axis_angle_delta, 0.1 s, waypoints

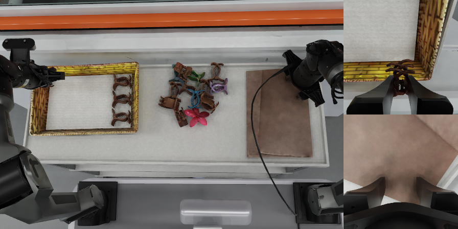R 310 -270 -60, 4 2 -100, 90 44 4, 51. L 335 419 34, 34 2 -94, 2 100 2, 19. Camera 3 0 846, 25 8 -96, -2 -100 -9

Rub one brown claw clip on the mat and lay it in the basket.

right position: -1.0 -0.2 -0.2; rotation: -0.15 0.83 0.54 2.3; gripper: 5.0
left position: 0.8 -0.1 -4.3; rotation: -0.83 -0.39 0.39 1.9; gripper: 0.0
